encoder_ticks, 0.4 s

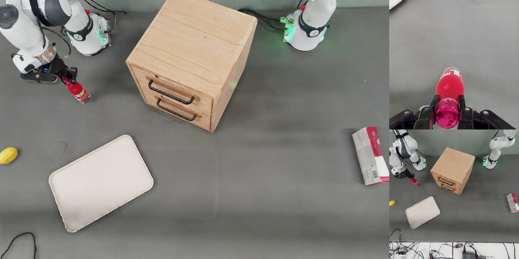R joints 4 -32 1 -168 -1 135 12, 315 26 174, 0 0 -100, -9 -100 0, 31. Camera 852 546 1055, -34 -3 -94, 2 100 -3
2095,1680,2055,140,2035,3586,2184,31

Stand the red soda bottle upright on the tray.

2105,1733,2064,253,2043,3524,2196,0
